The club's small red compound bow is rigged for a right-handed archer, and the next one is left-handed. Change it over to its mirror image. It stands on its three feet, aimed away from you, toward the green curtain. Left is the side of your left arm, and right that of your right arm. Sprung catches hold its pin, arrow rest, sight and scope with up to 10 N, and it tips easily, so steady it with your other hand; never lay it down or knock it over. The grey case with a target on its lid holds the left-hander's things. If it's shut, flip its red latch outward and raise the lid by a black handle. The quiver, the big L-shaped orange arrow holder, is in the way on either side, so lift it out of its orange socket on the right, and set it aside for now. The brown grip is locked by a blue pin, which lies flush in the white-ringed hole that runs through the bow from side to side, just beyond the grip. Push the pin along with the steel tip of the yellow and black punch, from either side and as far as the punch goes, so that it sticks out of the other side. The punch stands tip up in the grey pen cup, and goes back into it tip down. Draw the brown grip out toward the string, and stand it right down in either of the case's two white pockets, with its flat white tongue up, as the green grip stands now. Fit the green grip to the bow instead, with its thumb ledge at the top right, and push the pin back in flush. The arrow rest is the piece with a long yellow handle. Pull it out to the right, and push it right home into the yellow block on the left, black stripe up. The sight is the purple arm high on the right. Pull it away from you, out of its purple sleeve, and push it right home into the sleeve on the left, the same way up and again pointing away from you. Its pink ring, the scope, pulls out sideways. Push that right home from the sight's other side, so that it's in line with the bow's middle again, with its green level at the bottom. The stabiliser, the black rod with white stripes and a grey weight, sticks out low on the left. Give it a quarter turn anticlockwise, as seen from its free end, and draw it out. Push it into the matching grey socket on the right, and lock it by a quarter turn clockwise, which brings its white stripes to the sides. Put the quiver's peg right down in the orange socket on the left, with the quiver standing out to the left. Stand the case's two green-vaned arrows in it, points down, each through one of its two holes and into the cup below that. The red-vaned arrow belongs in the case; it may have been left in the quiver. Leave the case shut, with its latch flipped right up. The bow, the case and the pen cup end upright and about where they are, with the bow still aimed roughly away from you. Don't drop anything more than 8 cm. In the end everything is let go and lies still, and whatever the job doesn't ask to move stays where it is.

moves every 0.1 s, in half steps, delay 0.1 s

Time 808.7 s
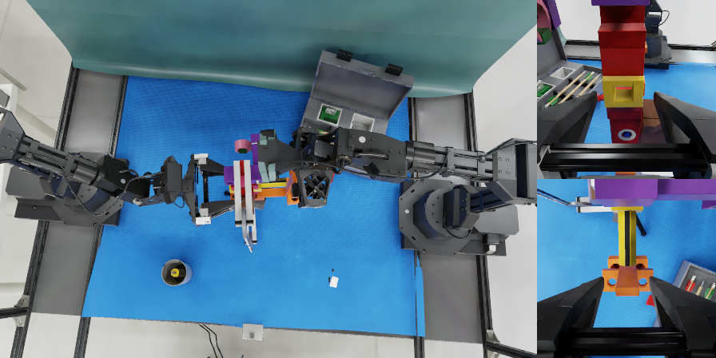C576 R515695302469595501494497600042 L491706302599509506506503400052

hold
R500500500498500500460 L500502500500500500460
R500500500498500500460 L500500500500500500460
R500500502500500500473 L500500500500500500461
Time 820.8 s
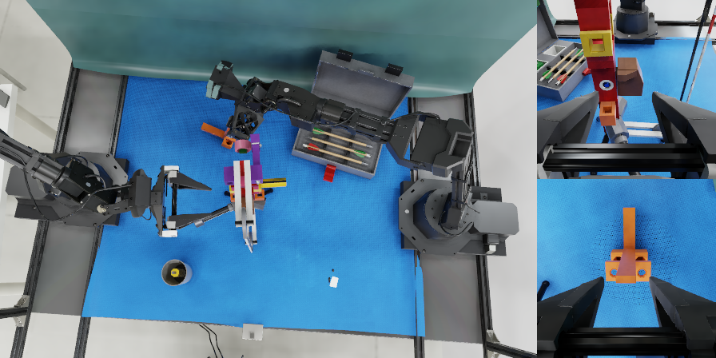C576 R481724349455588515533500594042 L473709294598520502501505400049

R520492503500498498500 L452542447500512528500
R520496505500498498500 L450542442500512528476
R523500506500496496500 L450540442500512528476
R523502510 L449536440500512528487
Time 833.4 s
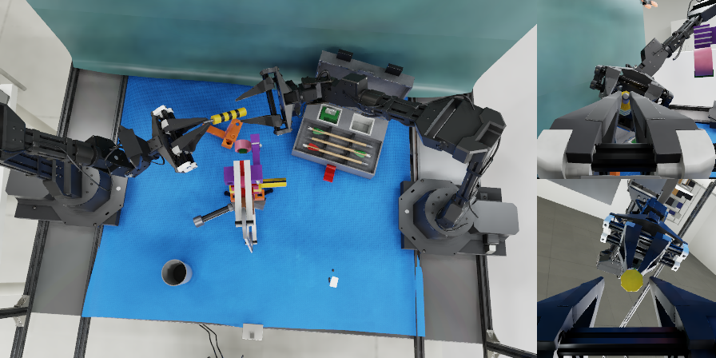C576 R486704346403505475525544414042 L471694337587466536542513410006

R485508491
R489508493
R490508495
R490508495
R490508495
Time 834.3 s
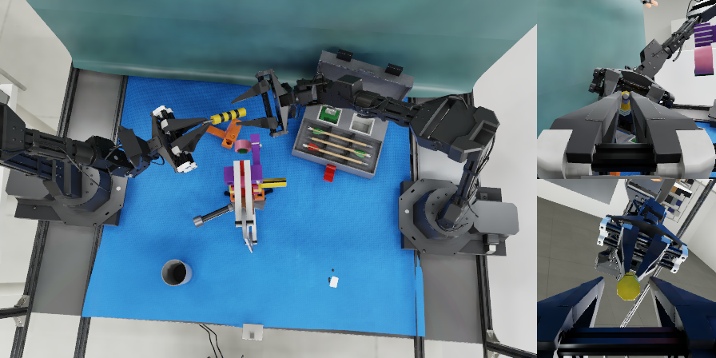C576 R484705345404504474525543413042 L471694337587467536542513410006

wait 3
R502500500500498498500
R504498498502498496500
R504498500502498498460
R504496502502500498460
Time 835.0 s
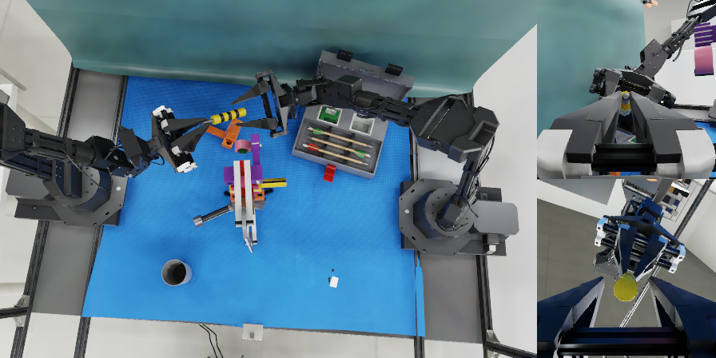C576 R484706345404505472527542413035 L471694337587467536542513410006

R504494502502500500473
R504494502502500500483
R504494502502500500483
R504494502502500500483
R502494502
R502496502
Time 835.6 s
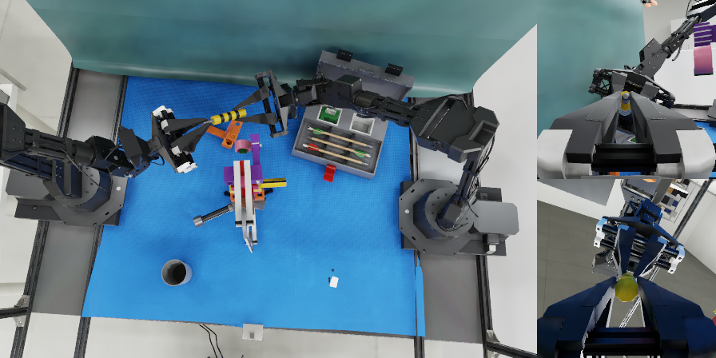C576 R484706345404505472527542413018 L471694337587467535541513410006

R502494502
R502496500
R502496500
R502496500
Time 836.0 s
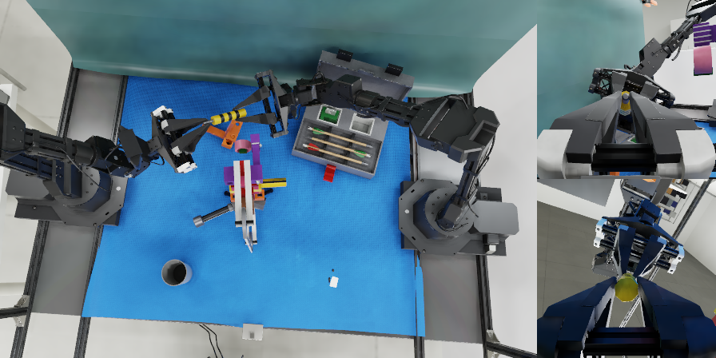C576 R484706345404506472528542414018 L471694337587467535541513410006

R502496500
hold
R502496502
L500500502500498500523
L500500502500498502523
L500498500500500500516
R500504504
R500506502
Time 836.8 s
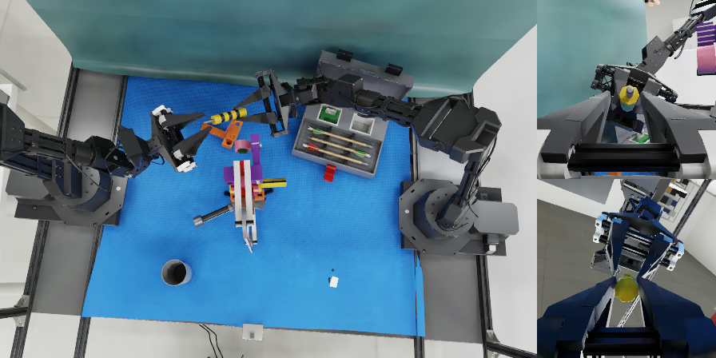C576 R484704344404505472528543414018 L471694337587467536542512410027

R500506502
R500504502
R498504500 L490504495
R498504500 L479508489
R498504500 L465514483
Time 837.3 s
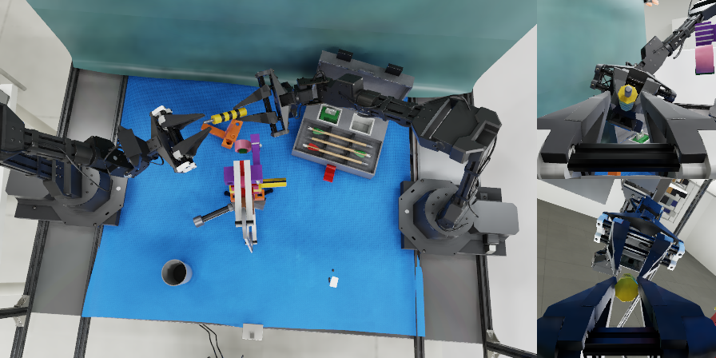C576 R484704345404505472528543414018 L470694337587467536542513410027

R498504500 L456518475
R514508493498502496490 L469518464496506506500
R525510484497504492490 L487516457495510512500
R546508471495510486490 L504516452491514517500
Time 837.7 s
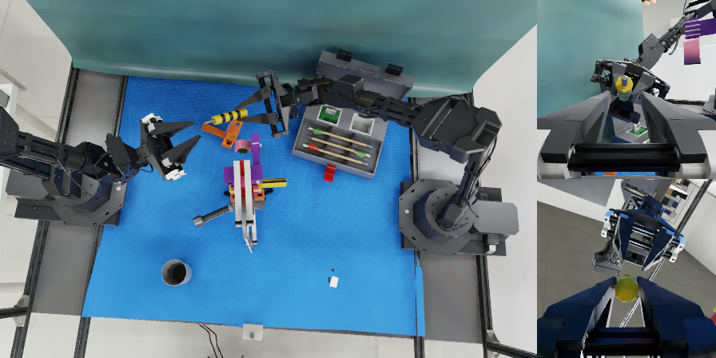C576 R485706344404507473527541413018 L465697332588469535540512409027

R559506460493512480490 L514518451491514519500
R553504462493510484490 L515514463493512515500
R553514454491510483490 L515512465493510513500
R554520444488510479490 L519506464493510513500
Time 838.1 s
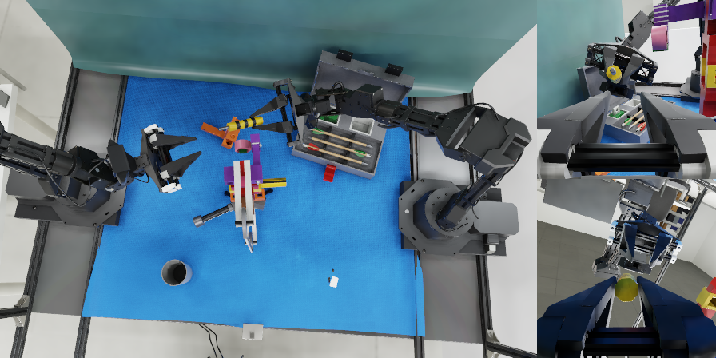C576 R495707340403515480524536410018 L466700325593479529532511406027

R552522440486508479490 L521504460493512513500
R552522438484508479490 L521504460493512513524
R556528438484508479490 L523504458493512513524
R554528440484508479490 L523504458493512511514
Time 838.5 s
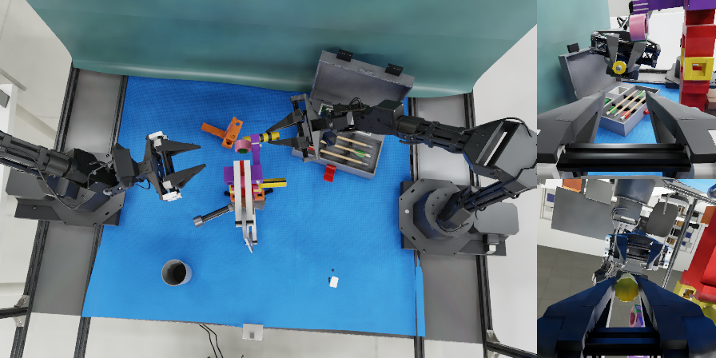C576 R505710331404525485521526406018 L469702319596488524525510404043

R554532438484510479490 L523502458493512511500
R556534438484510477490 L523502458493512513500
R554532440486510479490 L523500460493512513500
R544532439486510479490 L521500460493512511500
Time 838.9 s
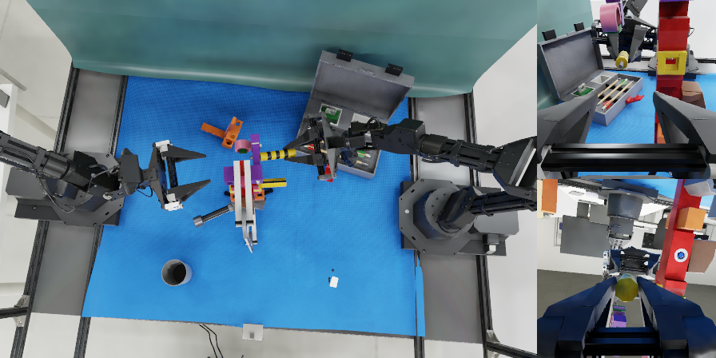C576 R514714322407534489517515403018 L472704312598497517517508402051

R532532440488510479490 L519498464493510509500
R522532444489508481490 L518498467495510508500
R517530453491506485490 L516496471496508506500
R512524467493504488490 L513496479498506504500
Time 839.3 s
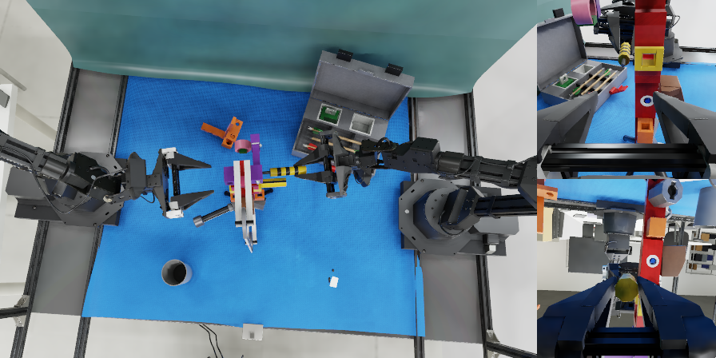C576 R520716313409542493511508401018 L474705307599505512511505401051

R506522471493502488490 L513492481498506502500
R500522474493502490490 L511492485
R500522474493500490490 L511492485498504500500
R498522474493500490490 L511492485
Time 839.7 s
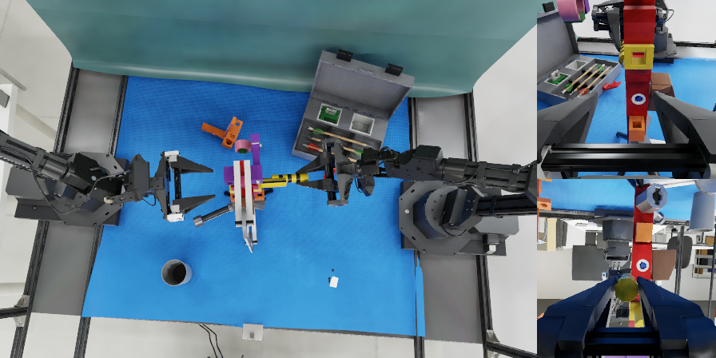C576 R521717309411545494509505400018 L475706305599507509509504400051

R500522476495500490490 L511492485498504500500
R498520476495500490490 L511494485498504502500
R498518476495500492490 L511496485
R499518484495500492490 L509494489
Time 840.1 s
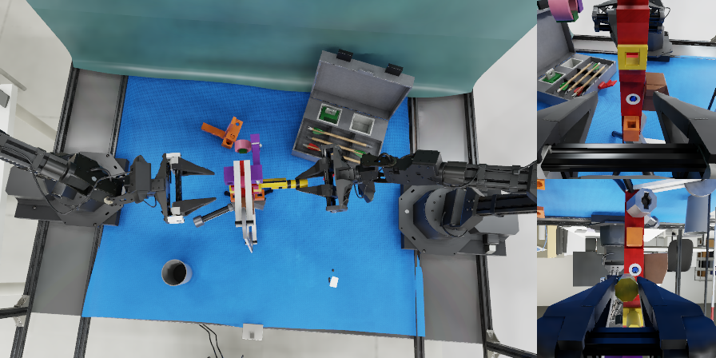C576 R521718306412547494508502400018 L476706303599509507507503400051

R499516490498498494490 L509492491
R500514494 L508494493
R500512494 L508494493
R500512494 L506498496
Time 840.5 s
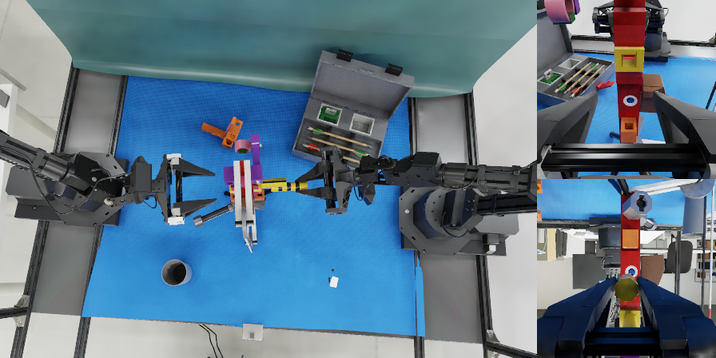C576 R521719305412548494508501400018 L476705302599509507507503400051

R500512494 L504498498
R498512494
R498512496
R500506498
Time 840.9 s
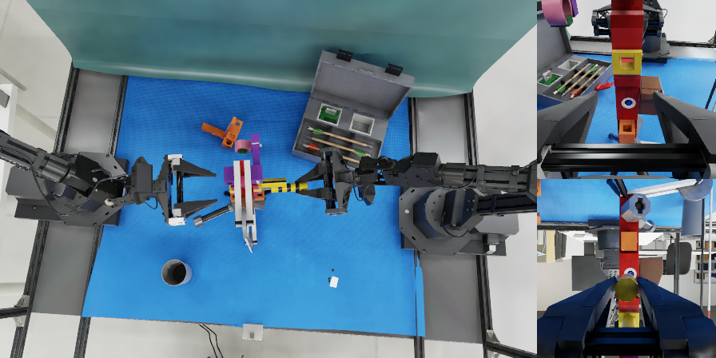C576 R521720304413549493508501400018 L477705302599509507507503400051

hold
hold
hold
R496500498 L516502501
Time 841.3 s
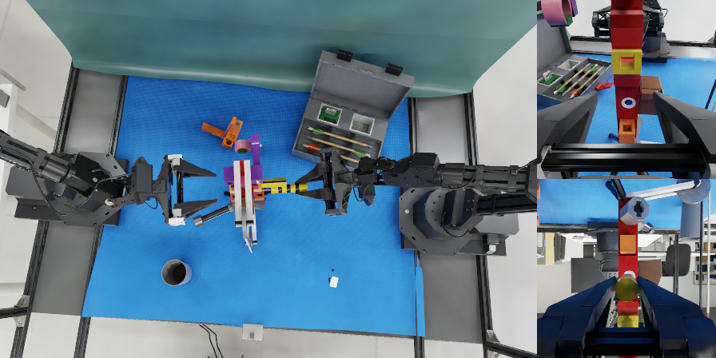C576 R521720304413549493508500400018 L477705302599509507507503400051

R492502499 L530504502
R490502497 L540504505
R490498499 L541504511
R490494499504500504490 L537502509
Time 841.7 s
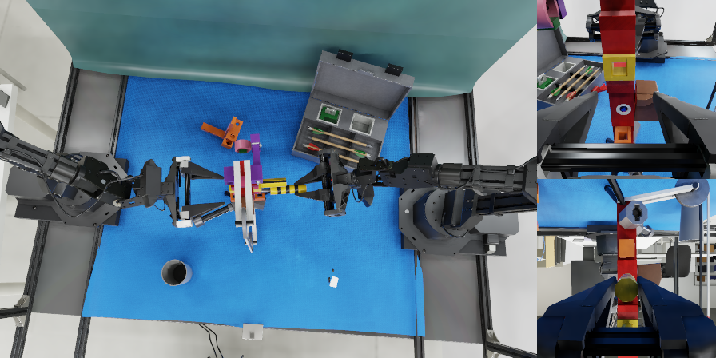C576 R520722304414550493508499400018 L482706301599509505505504400051

R490492501 L531500510
R492492499 L523498510
R492492501 L517496511496498498500
R492492501 L515496511
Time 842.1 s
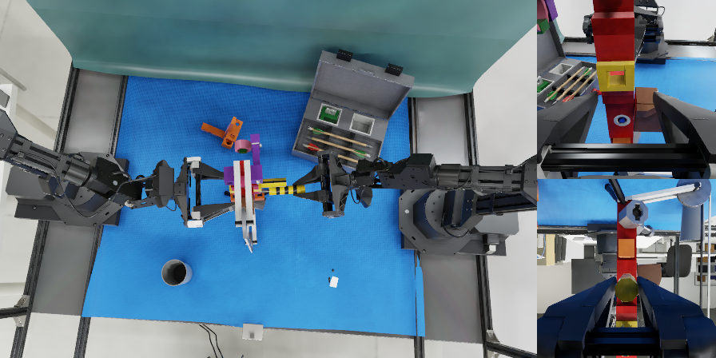C576 R519722303413550493508500400018 L487707301599510505504504400051

R492494501 L517498511
R492492499 L517498511
R492492501 L517498511
R492492501 L511498511
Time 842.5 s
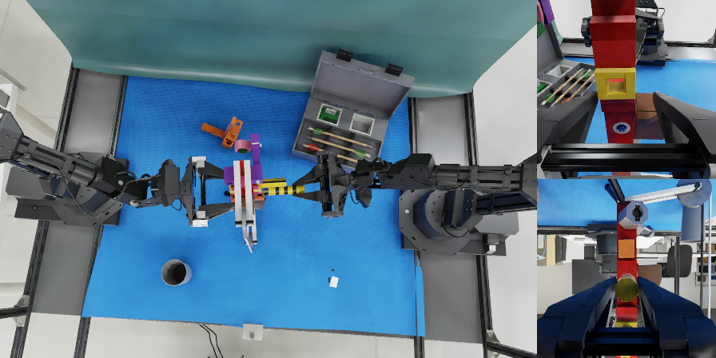C576 R519722303414550494508500400018 L490707301599509504504504400051

R494492500 L505496510
R494492500 L503496510
R496494500 L501496510
R498496500 L501498512
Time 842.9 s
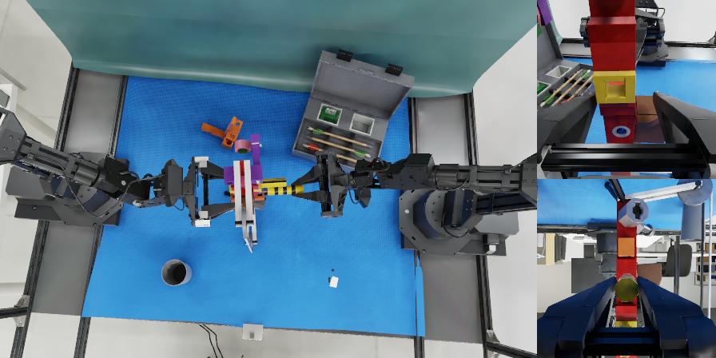C576 R518722303413549494508501400018 L491707301599509504504504400051

L501496512
L501496508
L500496504
L500496500
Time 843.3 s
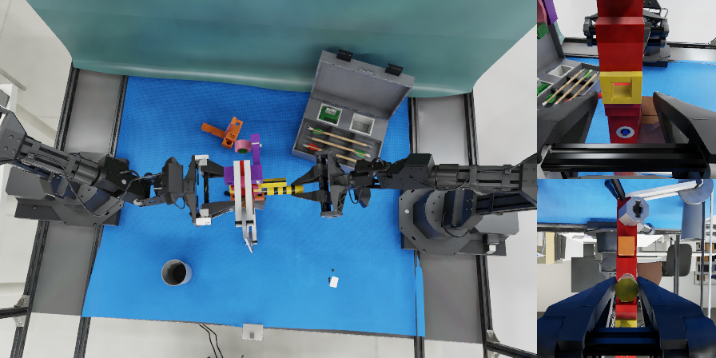C576 R518721303413549494508501400018 L491707302599509505505503400051

L500496500
L500498500500500500460
L500496500500500500460
L498498500500500500462
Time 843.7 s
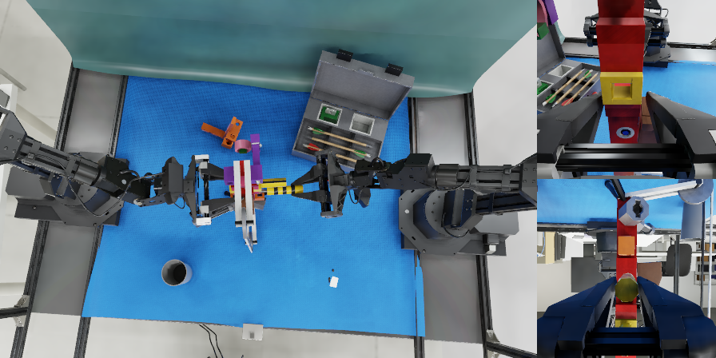C576 R518721303413549494508501400018 L491707302599509506506503400034

L498498498500502500471
L498498498500502500471
L498496498500500500471
hold
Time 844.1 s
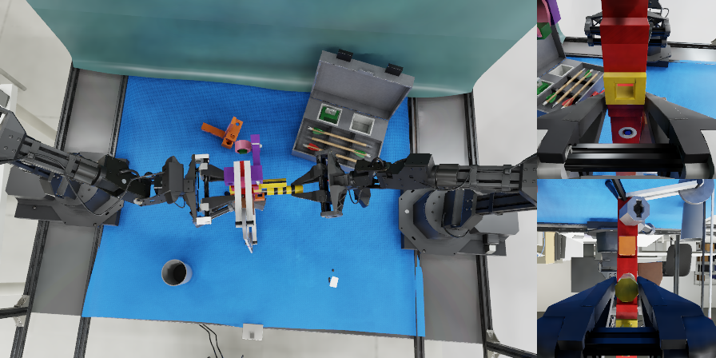C576 R518721303413549494508501400018 L491707302599510506505503400030

hold
hold
hold
hold
hold
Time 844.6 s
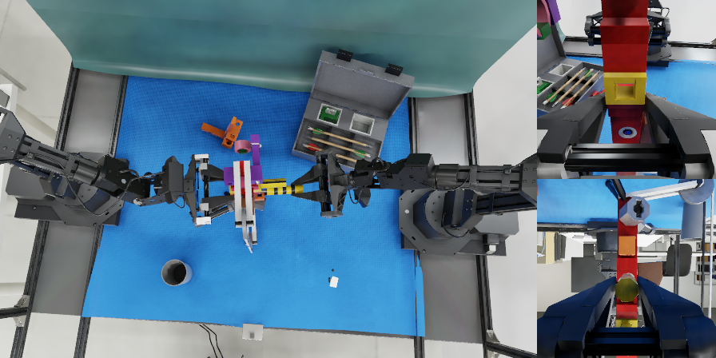C576 R518721303413549494508501400018 L491707302599510506506503400030

R500498500502496500490
R500498498504494500490
hold
R498498504
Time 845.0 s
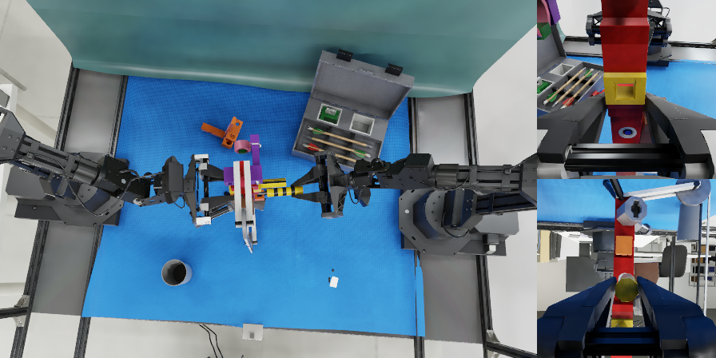C576 R518721303413549492511503401018 L491707302599510506506503400030

R498498504
R498500504
R496500504
R494502504
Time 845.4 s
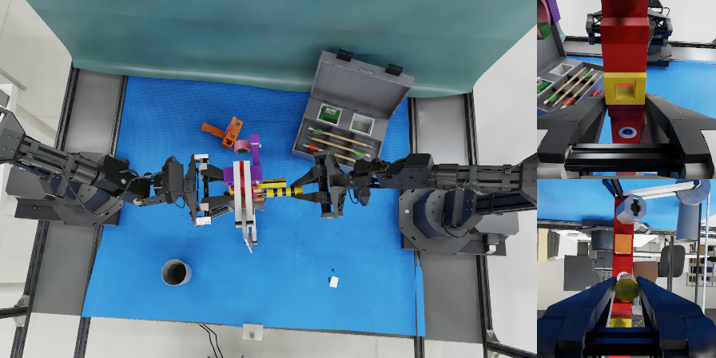C576 R518721302413549492512504401018 L491707302599510506506503400030

R494502504
R494504502
R492506503
R492506501
